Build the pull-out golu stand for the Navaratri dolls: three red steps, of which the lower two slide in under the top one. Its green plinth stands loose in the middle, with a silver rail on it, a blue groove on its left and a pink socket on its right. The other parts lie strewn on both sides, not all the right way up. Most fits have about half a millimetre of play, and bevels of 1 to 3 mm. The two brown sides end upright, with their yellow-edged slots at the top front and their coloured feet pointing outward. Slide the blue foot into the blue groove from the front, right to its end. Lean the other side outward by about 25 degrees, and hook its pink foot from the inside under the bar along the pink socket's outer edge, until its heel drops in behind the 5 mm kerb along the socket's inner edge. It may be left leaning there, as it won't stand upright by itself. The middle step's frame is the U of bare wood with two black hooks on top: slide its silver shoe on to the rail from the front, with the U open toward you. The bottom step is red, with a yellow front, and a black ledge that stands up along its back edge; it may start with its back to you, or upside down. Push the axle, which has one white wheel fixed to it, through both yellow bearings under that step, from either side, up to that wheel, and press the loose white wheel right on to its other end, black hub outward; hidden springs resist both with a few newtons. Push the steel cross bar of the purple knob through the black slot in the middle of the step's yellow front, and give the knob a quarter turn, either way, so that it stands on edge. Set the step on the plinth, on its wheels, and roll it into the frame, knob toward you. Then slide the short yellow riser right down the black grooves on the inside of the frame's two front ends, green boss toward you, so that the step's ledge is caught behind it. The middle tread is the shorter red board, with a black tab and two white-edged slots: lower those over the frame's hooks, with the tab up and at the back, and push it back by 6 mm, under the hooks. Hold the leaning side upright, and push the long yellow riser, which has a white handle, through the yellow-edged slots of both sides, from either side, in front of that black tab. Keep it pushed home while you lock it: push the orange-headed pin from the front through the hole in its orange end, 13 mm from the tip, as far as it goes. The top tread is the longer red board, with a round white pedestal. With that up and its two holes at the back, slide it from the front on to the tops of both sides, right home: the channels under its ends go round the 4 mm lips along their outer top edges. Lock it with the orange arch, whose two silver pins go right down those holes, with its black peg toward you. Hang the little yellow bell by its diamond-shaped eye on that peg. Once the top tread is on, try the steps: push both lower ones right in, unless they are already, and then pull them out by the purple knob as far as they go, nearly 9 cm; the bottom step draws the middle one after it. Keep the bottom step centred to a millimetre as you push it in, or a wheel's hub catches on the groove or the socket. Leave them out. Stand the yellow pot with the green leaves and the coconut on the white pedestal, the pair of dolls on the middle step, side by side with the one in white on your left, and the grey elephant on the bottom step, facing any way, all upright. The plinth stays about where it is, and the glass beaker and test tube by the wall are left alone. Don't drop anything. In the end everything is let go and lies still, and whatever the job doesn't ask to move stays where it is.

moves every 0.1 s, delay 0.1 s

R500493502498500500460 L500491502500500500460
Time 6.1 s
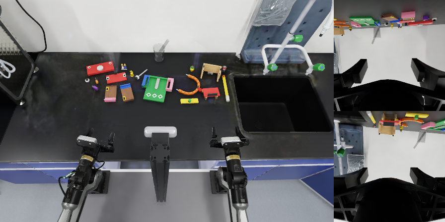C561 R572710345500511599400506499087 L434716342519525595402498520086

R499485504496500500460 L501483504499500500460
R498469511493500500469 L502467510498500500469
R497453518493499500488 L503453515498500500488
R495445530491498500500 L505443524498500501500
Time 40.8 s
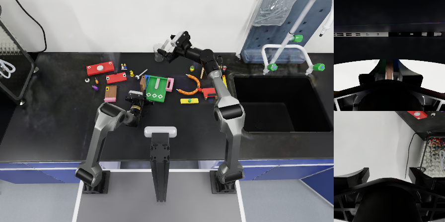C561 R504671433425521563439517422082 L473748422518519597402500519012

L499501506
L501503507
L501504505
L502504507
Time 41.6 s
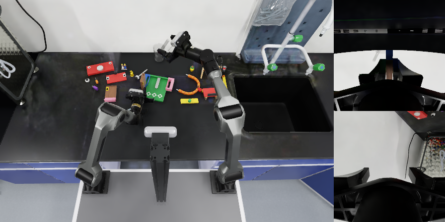C561 R504671433425521563439517422082 L473747426518516597402500518012

L502506503496501501490
L502506503496501501490
L502506503496501500490
L501507502495501500490
L501507501495501501490
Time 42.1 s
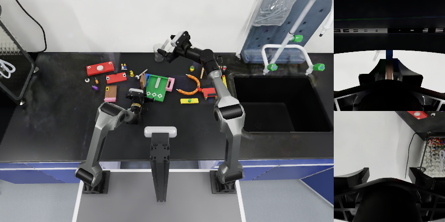C561 R504671433425521563439517422082 L473747426518515597402500518012

L501507500495500501490
L501508499496500501490
L501508497496500501490
L500508496496500500490
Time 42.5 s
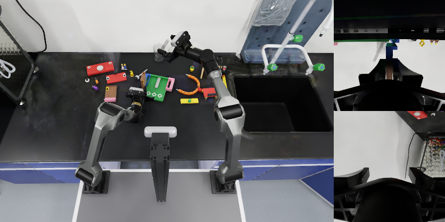C561 R504671433425521563439517422082 L474746428518516597402500519012

L499508496497500500490
L498508496
L499507497
L499507497
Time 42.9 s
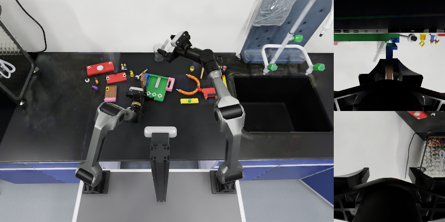C561 R504671433425521563439517422082 L474746428518517597402500519012

L500500495500500499490
L502492493502500498490
L500497492501501499490
L499499494501501500490
L499494498
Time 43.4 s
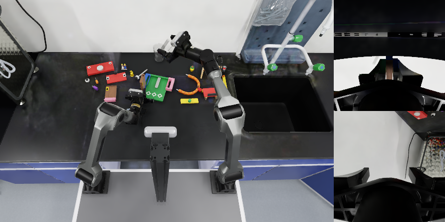C561 R504671433425521563439517422082 L472749425518520596402500518012

L499493498503503500490
L499494497503504500490
L500495497502504500490
L500496497502505500490
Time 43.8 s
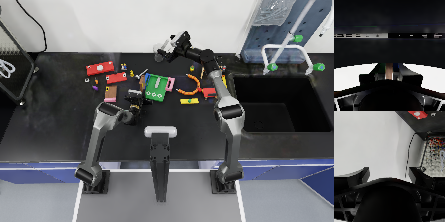C561 R504671433425521563439517422082 L471749423520521596402500520012

L500496497503505499490
L501492499504504499490
L501490501504502499490
L502490502504501499490
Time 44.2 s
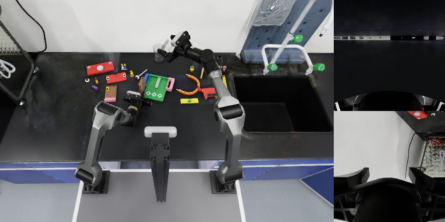C561 R504671433425521563440517422082 L471751422524522595403500525012

L502490502504501499490
L502490502504501499490
L502490502504501499490
L502491502504500499490
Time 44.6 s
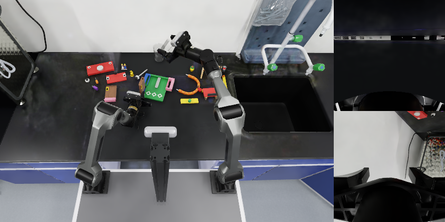C561 R504671433425521563440517422082 L471751421525522594403500525012

L501492502503500499490
L501492502503500499490
L500493502503500499490
L501493502
L501493502
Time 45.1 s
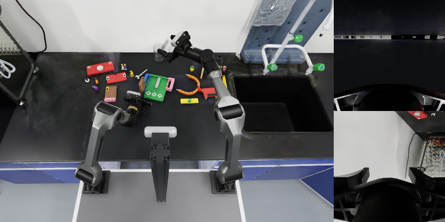C561 R504671433425521563440517422082 L471750422525521595403500525012

L501494502
L500494502
L501494502
L501494502
L500494501
L500495501
L500495501
L500495500
L500495501
L500496501
L500496500
L500496500
L500496501
L500496501
L500496501
L500495503
L500494506
L501494508
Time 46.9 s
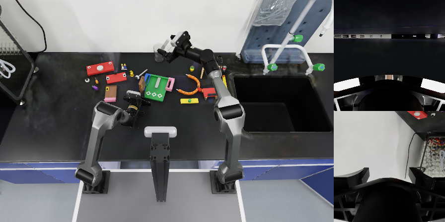C561 R504671433425521563440517422082 L471749423525520595403500525012

L501496508
L501500508
L500504506
L500507503
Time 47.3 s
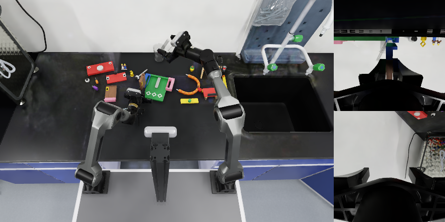C561 R504671433425521563440517422082 L472745426525515596403501525012

L499511501497499501490
L499513499496499502490
L499512499496499502490
L498512499496499502490
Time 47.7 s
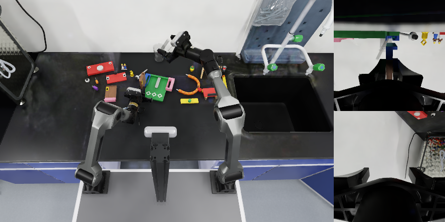C561 R504671433425521563440517422082 L472745426525515596403500525012

L498511500496499502490
L498510500496500501490
L499508500497500501490
L500508499497500501490
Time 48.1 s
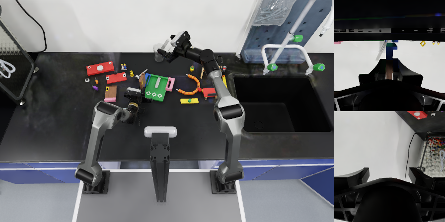C561 R504671433425521563440517422082 L472746426525516596403500525012

L501507499497500501490
L500506499497500501490
L500505499
L500505499
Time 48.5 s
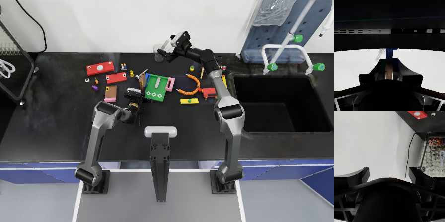C561 R504671433425521563440517422082 L472747426524516596403500525012

L500504499
L500502500
hold
hold
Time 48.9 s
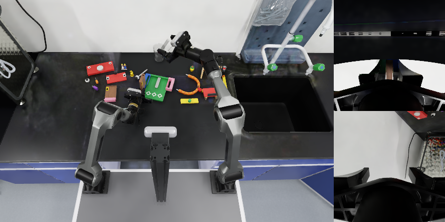C561 R504671433425521563440517422082 L472748426524519595403500525012

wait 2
L501499502
L502499505
L502499507
L502500508
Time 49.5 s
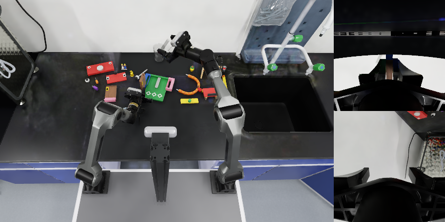C561 R504671433425521563440517422082 L472747427524518595403500525012

L502503508
L504502509
L503502507
L502503504
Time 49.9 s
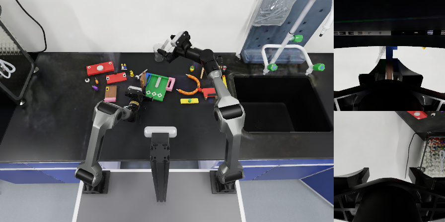C561 R504671433425521563440517422082 L473747429524518595403500525012

L502503502
L502503502
L502503502
L501503502
L501502501
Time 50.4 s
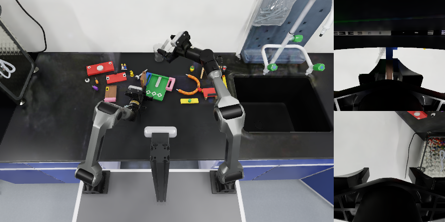C561 R504671433425521563440517422082 L473748430524518595403500525012

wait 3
L500500496
L501499493
L498500491500501500490
L495501490500502500490
L494500490500503499490
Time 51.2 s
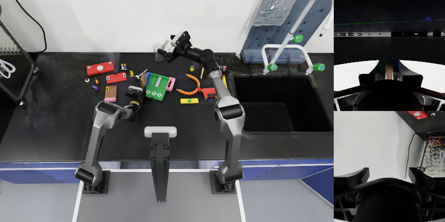C561 R504671433425521563440517422082 L473749428525519595403499525012

L495499489501504499490
L495499489500504499490
L496499489500504500490
L498498491
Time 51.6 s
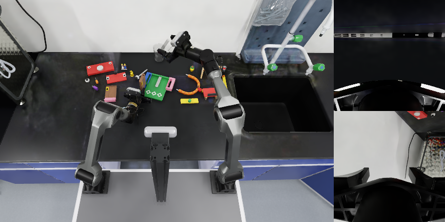C561 R504671433425521563440517422082 L471751426528521594404500529012

L500493495
L500491496
L500491497
L500491497
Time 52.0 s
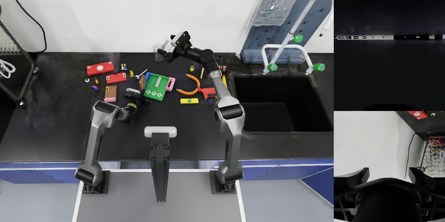C561 R504671433425521563440517422082 L471751425529521593405499530012

L500493498
L500496498
L500498499
hold
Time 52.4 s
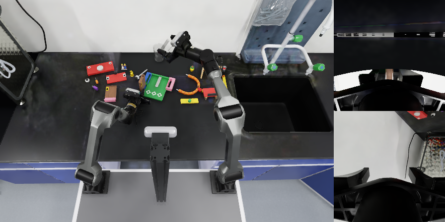C561 R504671433425521563440517422082 L471749425530519594405500530012

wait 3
L502503505
L503505509498500500490
L504504511
L504507511
L503508510
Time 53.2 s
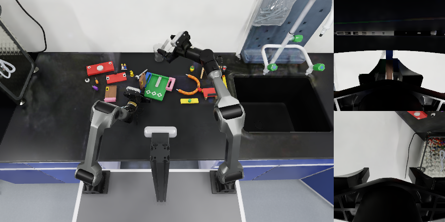C561 R504671433425521563440517422082 L472748428530518594405500530012

L503508509498501501490
L503507510
L503507510
L502507507
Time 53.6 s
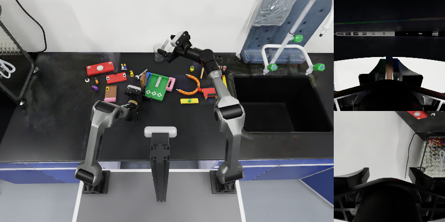C561 R504671433425521563440517422082 L473748430531519593405500531012

L501504506499499500490
L501500507
L501500506
L500500505
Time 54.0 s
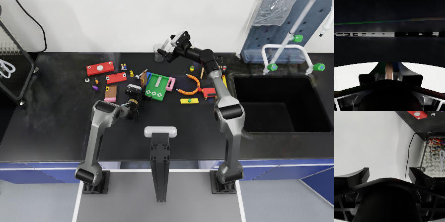C561 R504671433425521563440517422082 L473749431530519593405500531012

L500500504
L500500503
L500500503
L500501503
L500500503
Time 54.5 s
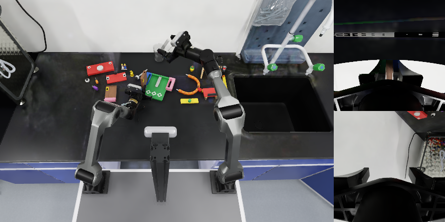C561 R504671433425521563440517422082 L473749432530520593405500531012

L500500502
hold
hold
hold
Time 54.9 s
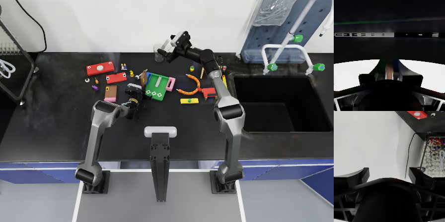C561 R504671433425521563440517422082 L473749432530520593405500531012

L503502505
L505503509
L506502517
L505502522
L505502524
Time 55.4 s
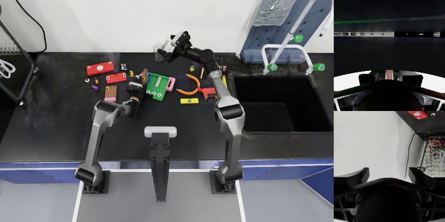C561 R504671433425521563440517422082 L475749437530519594405500530012

L505501521
L505502516
L505502513
L504502511
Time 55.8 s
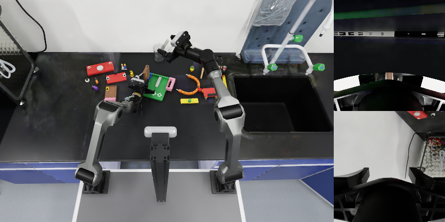C561 R504671433425521563440517422082 L477749444530518594405501530012

L503502508
L502502506
L502502506
L502502506
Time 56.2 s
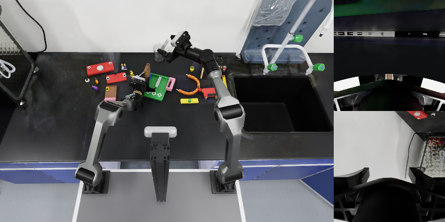C561 R504671433425521563440517422082 L478749447530518594405501530012

L501502504
L501501502
hold
L501500501
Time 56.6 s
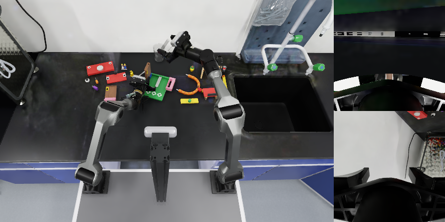C561 R504671433425521563440517422082 L478749448530518594405501530012

hold
hold
L501500500500500501490
L502499499
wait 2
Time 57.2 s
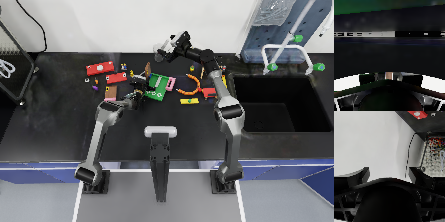C561 R504671433425521563440517422082 L478749448530519594405500530012

hold
hold
L499499500500500499520
L499500500500500499520
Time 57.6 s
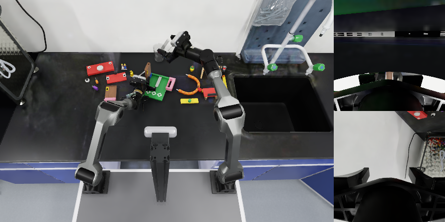C561 R504671433425521563440517422082 L478749448530519594405500530015

L499500500500500499514
hold
hold
hold
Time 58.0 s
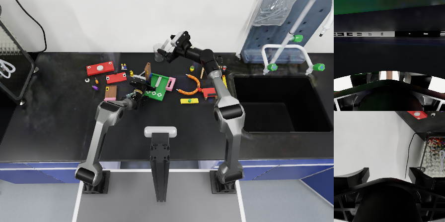C561 R504671433425521563440517422082 L478749448530519594405500530030

L500500491
L500501482500501500500
L496498476
L495492474
